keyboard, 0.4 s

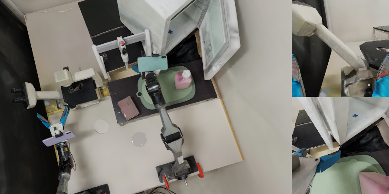R -4 1334 465, -7 74 67, 100 3 8, 141. L -518 1315 207, -31 -1 95, 94 12 31, 142. Camera 1534, 0 98 20, 100 0 0

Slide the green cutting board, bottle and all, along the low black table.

R> a1 f1
